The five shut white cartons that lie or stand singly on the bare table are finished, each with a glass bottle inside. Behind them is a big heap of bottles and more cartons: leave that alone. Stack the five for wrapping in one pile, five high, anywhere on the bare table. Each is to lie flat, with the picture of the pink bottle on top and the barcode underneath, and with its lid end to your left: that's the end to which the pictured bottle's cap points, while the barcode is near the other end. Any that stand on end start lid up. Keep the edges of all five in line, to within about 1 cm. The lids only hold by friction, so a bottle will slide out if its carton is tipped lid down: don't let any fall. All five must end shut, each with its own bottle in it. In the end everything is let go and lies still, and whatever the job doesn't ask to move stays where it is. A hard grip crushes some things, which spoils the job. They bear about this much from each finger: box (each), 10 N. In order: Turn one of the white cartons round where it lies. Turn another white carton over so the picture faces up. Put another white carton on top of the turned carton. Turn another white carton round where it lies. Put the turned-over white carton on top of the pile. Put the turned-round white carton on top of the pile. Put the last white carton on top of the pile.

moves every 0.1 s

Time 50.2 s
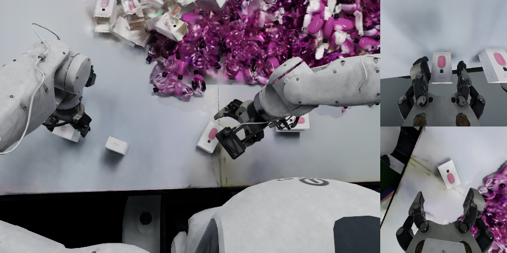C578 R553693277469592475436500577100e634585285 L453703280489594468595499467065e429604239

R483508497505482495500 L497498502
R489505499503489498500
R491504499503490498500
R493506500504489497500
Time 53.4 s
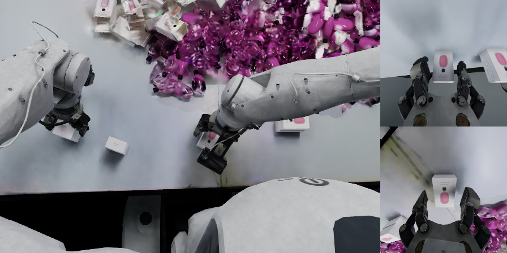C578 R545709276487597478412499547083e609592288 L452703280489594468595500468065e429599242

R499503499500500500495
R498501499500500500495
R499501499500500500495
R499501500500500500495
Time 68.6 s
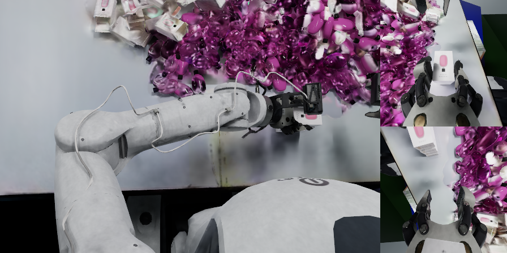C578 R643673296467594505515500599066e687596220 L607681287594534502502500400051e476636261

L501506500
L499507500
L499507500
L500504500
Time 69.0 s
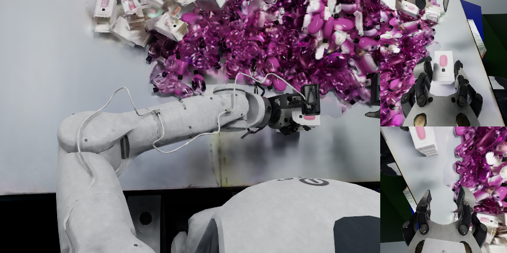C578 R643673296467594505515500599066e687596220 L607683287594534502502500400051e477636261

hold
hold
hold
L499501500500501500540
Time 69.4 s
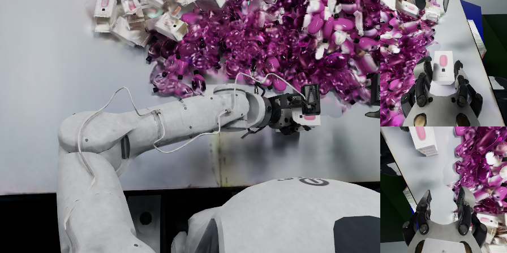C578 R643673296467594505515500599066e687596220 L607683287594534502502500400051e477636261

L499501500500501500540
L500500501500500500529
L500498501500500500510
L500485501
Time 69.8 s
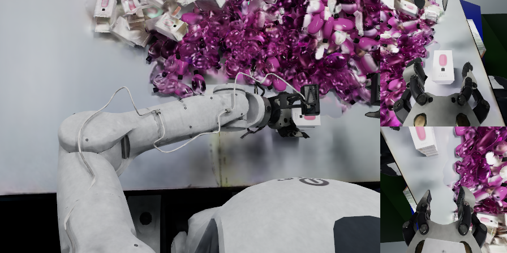C578 R643673296467594505515500599066e687596220 L607683287594534501501500400091e477636261

L500472501
L487472500501496505500
L473479499501492510500
L477486497500494507500
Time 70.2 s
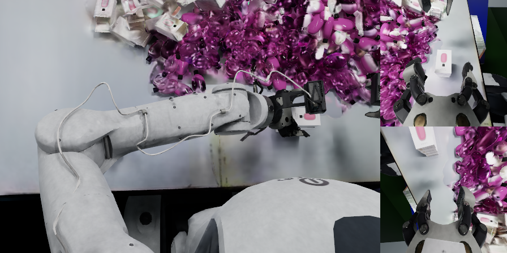C578 R643673296467594505515500599066e687596220 L602675287590542507508500400091e470633261

L477491497499494507500e480498491
L468498497499492511500e477498489
L472497496499493508500
L473497495498493508500
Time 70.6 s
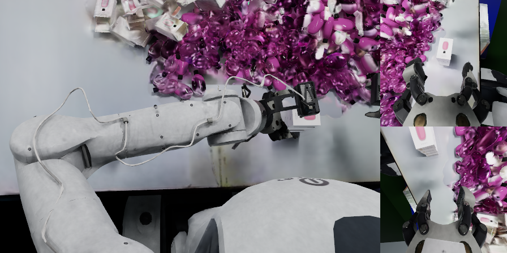C578 R643673296467594505515500599066e687596220 L590673286582554516519501402091e461631258

L467500496497491511500
L472500497498493509500
L473499497498494508500
L467501497497492511500
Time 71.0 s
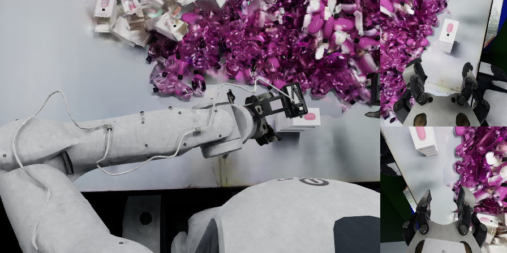C578 R643673296467594505515500599066e687596220 L577675284571567522530500405091e455629255

L472500498498493509500e488498492
L473500497498493508500e489499491
L467502496496491510500
L472502497496493509500
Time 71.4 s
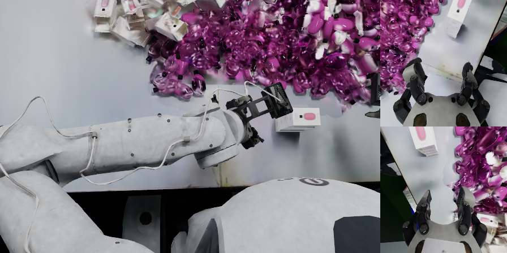C578 R643673296467594505515500599066e687596220 L565676282558577526540500408091e450627253

L473501498496493508500
L467502498496491510500
L472501498497493508500
L473501498496493508500e492497494
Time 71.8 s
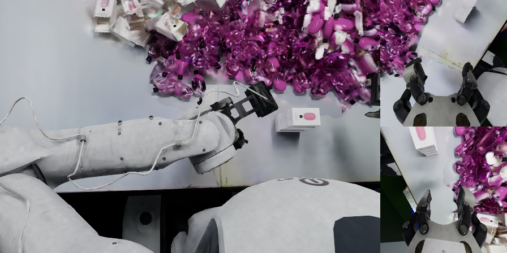C578 R643673296467594505515500599066e687596220 L553677281545585526550500413091e447624251

L466503498494491510500e492496494
L472502498495493508500
L472502497495493508500
L467503497494491509500
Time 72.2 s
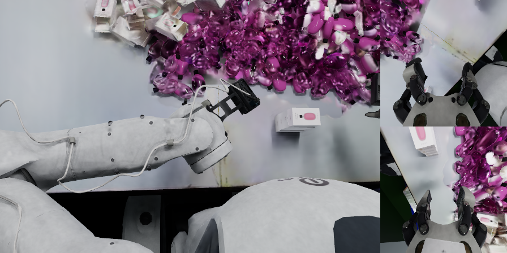C578 R643673296467594505515500599066e687596220 L541679279530592523560500420091e444622250

L472502499495493507500
L472502499494493507500
L467503498493491509500e491482503
L472503500495492508500e492481505
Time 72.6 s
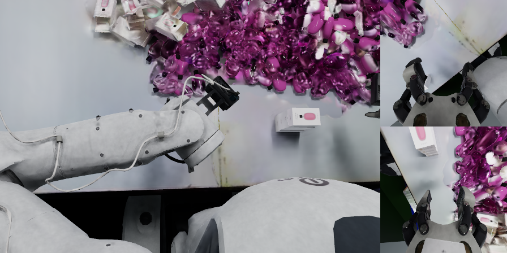C578 R643673296467594505515500599066e687596220 L529680278518597516568500427091e440617249

L470503501494493508500
L465504498492492508500
L470504500494492507500
L471504499493492507500e492482501
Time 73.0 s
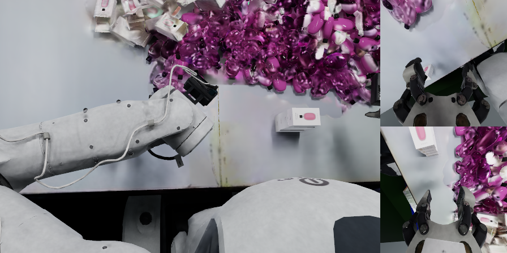C578 R643673296467594505515500599066e687596220 L517682276507600507576499435091e437613248

L467504498491491508500e491479502
L469503502494492507500
L470503500493492506500
L466504497491491507500
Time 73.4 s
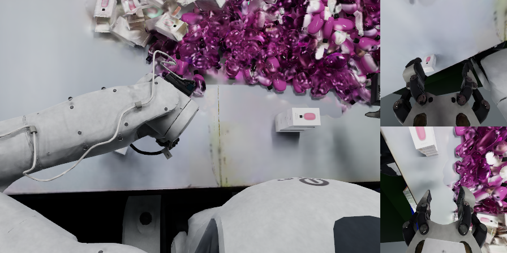C578 R643673296467594505515500599066e687596220 L506683275498600496582499443091e435607248

L470504500493492506500e494484499
L474503499493493505500e495483501
L473503500494494505500
L476503500494494504500
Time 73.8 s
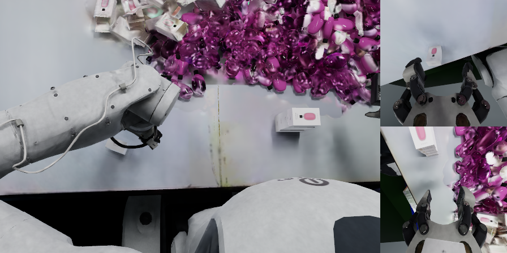C578 R643673296467594505515500599066e687596220 L494685273492598484588500452091e433602247

L481503499494495504500
L488501500497497502500e499488504
L491501500497497502500e500486506
L488500501496497503500
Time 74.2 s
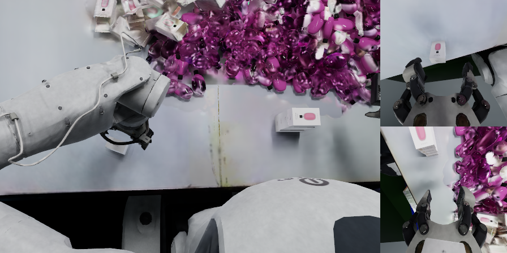C578 R643673296467594505515500599066e687596220 L490686273490597478590500456091e432599248

L490501501496496502500
L493501500497497502500
L493501499497498502500e502489506
L494501499497498501500e502486508
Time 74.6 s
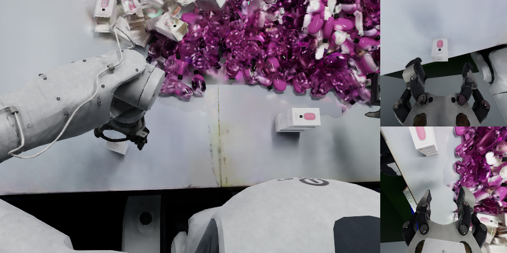C578 R643673296467594505515500599066e687596220 L486686272488595472592500461091e433597249

L492500502498497502500
L493501502497497502500
L496501501
Le501495502
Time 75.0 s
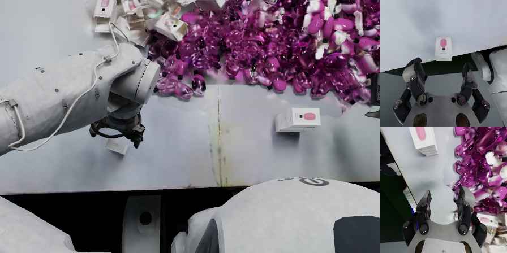C578 R643673296467594505515500599066e687596220 L484687272488594468593500464091e433595251

Le500495502
hold
hold
hold
L499507500501499499495
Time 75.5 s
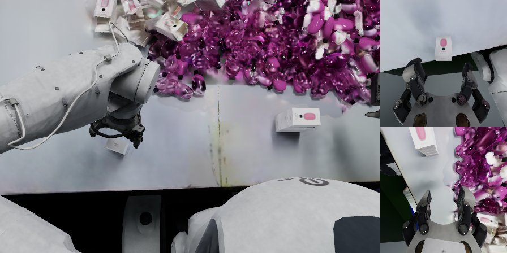C578 R643673296467594505515500599066e687596220 L484687272488594469593500464090e433594251

L499515499501498499495
L498521497499498500495
L499522497499499500495e506503509
L500520498499500500495e507500509
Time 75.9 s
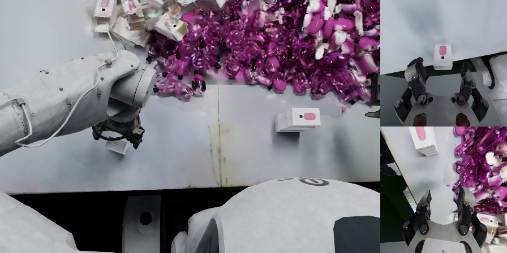C578 R643673296467594505515500599066e687596220 L484695272489594469594499466083e434596252

L498512500500500501495
L499510500500500501495
L499510499500500500495
L499510499500500500495
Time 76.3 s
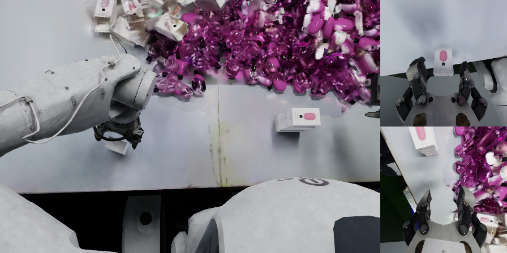C578 R643673296467594505515500599066e687596220 L484698272489594469594500466078e436597254

L499508499500500500495e504498506
L499505499499500501495e504496506
L498504500500500501495
L499505500500500500495
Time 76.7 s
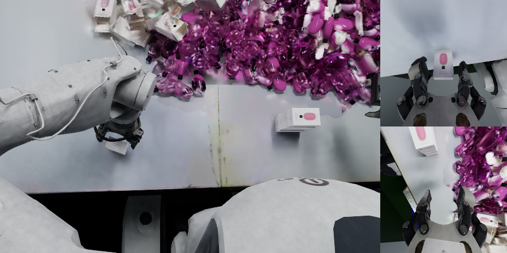C578 R643673296467594505515500599066e687596220 L484701272489594469594500466070e437597256

L499506499500500500495
L499506499500500500495
L499504499500500500495
L499502499500500501495e502497504
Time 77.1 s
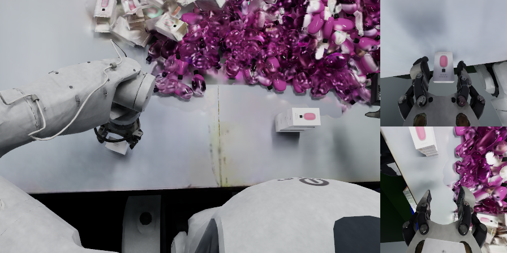C578 R643673296467594505515500599066e687596220 L484703272489594469594500466064e437597256

L500501500500500501495e502497504
L499500501500500500495
L499500501500500500495
L499500500500500500495
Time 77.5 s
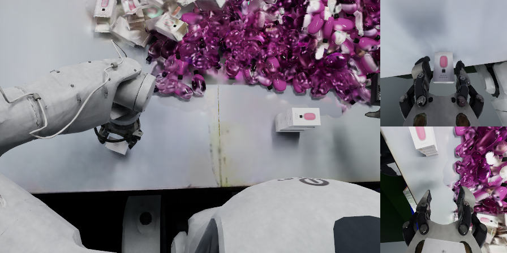C578 R643673296467594505515500599066e687596220 L484703272489594469594500466057e437597256

L500500500500500500495
L500500500500500500495
L500500500500500500495
L500500500500500500495
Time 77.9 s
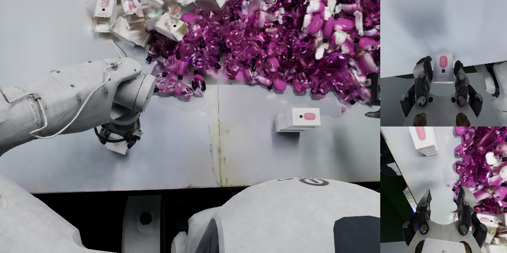C578 R643673296467594505515500599066e687596220 L484703272489594469594500466051e437597256

hold
hold
L501487500502502499500
L502473501505504498500
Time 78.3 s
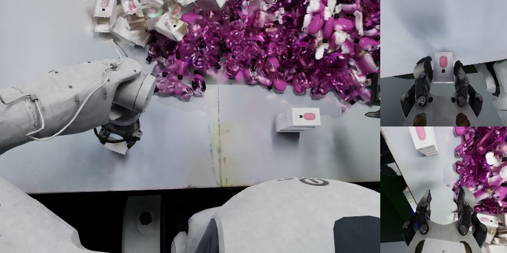C578 R643673296467594505515500599066e687596220 L484700272489595471593500464051e436595255

L509465502510508496500
L516464503513511494500
L525467502513512492500
L530470504513511492500
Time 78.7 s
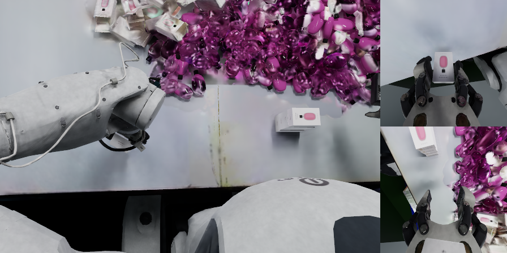C578 R643673296467594505515500599066e687596220 L491687273493599489587500451051e432589249

L533475504513511491500
L534479504512511491500
L522487502507507495500
L524489503507508494500
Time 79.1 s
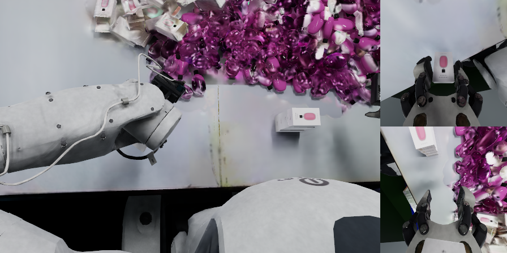C578 R643673296467594505515500599066e687596220 L502680275503600504580500440051e431587248

L531487505510510492500
L525489502507508494500
L525491501507507494500
L531491504509509491500e502509502
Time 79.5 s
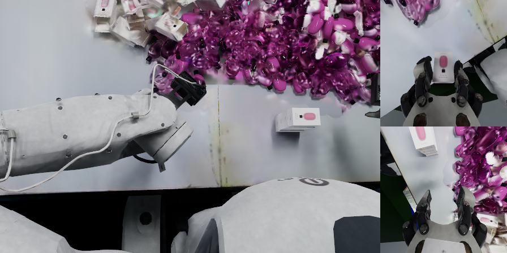C578 R643673296467594505515500599066e687596220 L513675277513598515573501431051e432588250

L525493501506507493500e501509501
L525494500505507493500
L533493503508509491500
L526494500505508493500
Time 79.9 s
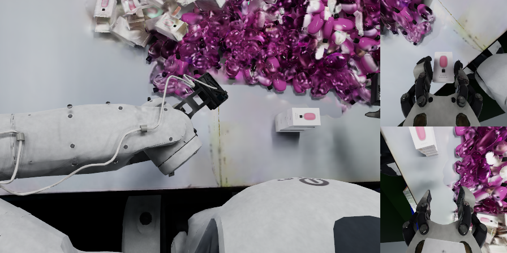C578 R643673296467594505515500599066e687596220 L524673278525594522565501424051e433591252

L526495499505508493500
L533494503507509490500
L525496500505508492500
L524497501504507492500e503512502
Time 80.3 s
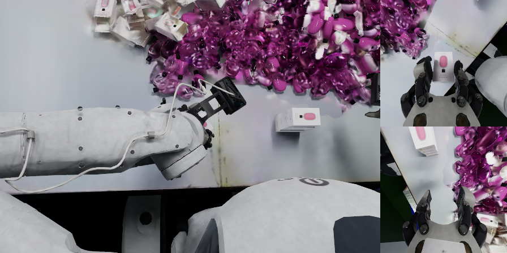C578 R643673296467594505515500599066e687596220 L535671279539588527556501417051e435593254

L532496503506509490500e505515504
L525498501504507492500
L525499501503507492500
L532497503505509490500
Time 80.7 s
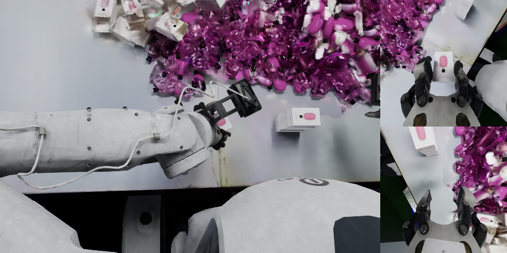C578 R643673296467594505515500599066e687596220 L546669280553580528546500411051e437597256

L525498502504507492500
L525499502503507492500
L532499503504509489500
L524499502503507492500e507515503
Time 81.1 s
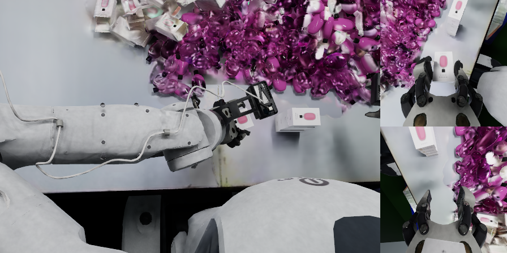C578 R643673296467594505515500599066e687596220 L557668282566571525536500407051e440601259

L524500502503506492500e507517502
L532499503503509488500
L525500501502507491500
L524502504502506492500
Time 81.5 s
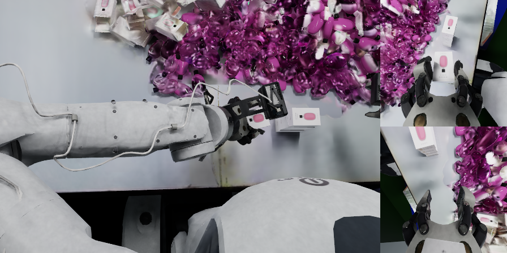C578 R643673296467594505515500599066e687596220 L568668282577560521526500403051e444606261

L532500503502509488500
L524501503502507491500
L520502503501505493500
L522501502501506492500
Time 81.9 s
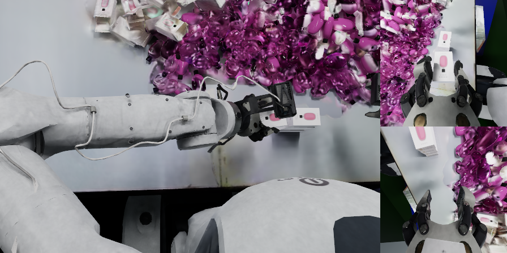C578 R643673296467594505515500599066e687596220 L577668283585550515517500401051e449610264

L521501502501506493500e513517502
L517502502501504494500e511515500
L514501502500504494500
L511501501500504495500
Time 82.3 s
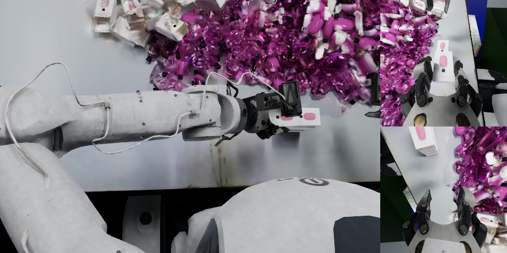C578 R643673296467594505515500599066e687596220 L585668284591541508509501400051e454615265

L509501502500503496500
L507501500500503496500
L506500501500502496500
L506501501500502497500
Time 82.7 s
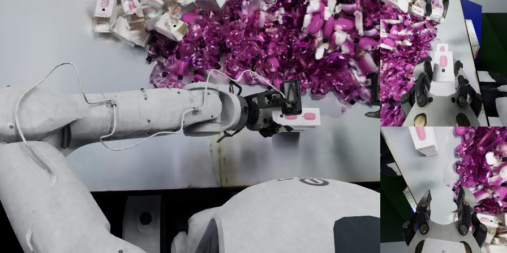C578 R643673296467594505515500599066e687596220 L587668285593536505505500400051e456617266

L507500500500503497500
L506500501500503497500
L503500501
hold
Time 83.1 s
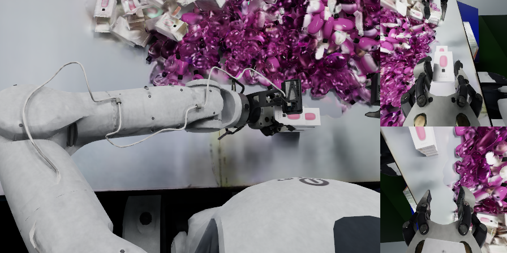C578 R643673296467594505515500599066e687596220 L589669285594534502502500400051e458618266

hold
hold
L512500501
L522501502
L527502502
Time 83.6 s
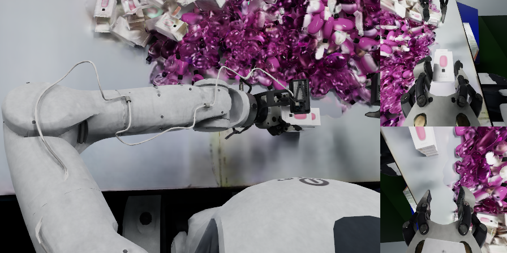C578 R643673296467594505515500599066e687596220 L593669285594533502502500400051e462619268

L526504503
L524505503
L521504503
L516504503e515510499
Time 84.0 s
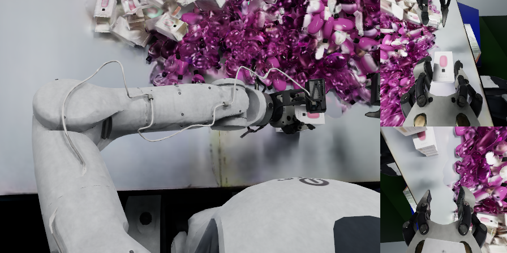C578 R643673296467594505515500599066e687596220 L604670286594533502502501400051e471622270

L509502502e507508497
L506504501
L506505501
L506506501
